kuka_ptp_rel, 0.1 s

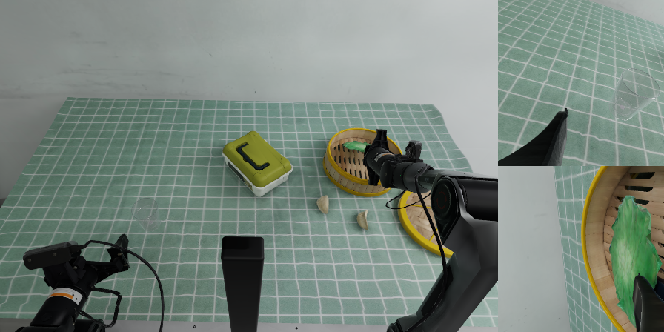R joints -4 106 -54 1 -14 89, 484 -333 96, 83 -6 -56, -56 5 -83, 3. L joints 1 0 -1 3 27 -18, 171 307 130, 92 3 -39, 12 -97 22, 100. Camera -128 -4 739, 65 1 -76, 1 -100 1

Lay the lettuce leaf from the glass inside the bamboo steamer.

R: PTP_REL {A1 -0.03, A2 0.02, A3 -0.08, A4 -0.09, A5 0.05, A6 0.07}
R: GRIP(0.0)
